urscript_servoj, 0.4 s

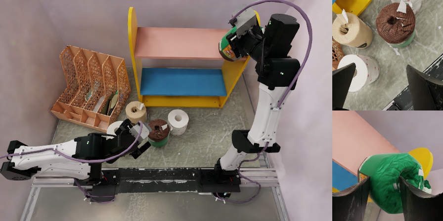R joints 2 98 153 -68 -13 -39, 373 -281 540, 95 24 -21, 32 -75 57, 47. L joints -85 51 54 -48 -39 -12, 126 96 226, 69 -47 -55, -69 -66 -29, 85. Camera -175 -5 946, 52 -3 -86, -1 -100 3
servoj([0.0337, 1.7018, 2.6656, -1.1894, -0.2195, -0.6797]) # right
rq_move(123) # right
servoj([-1.4782, 0.8903, 0.9352, -0.8305, -0.6843, -0.2061]) # left
rq_move(14) # left

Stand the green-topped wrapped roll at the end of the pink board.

servoj([0.0238, 1.7816, 2.7048, -1.1035, -0.2305, -0.6746]) # right
rq_move(248) # right
servoj([-1.5284, 1.1097, 0.9143, -0.6257, -0.8396, -0.2039]) # left
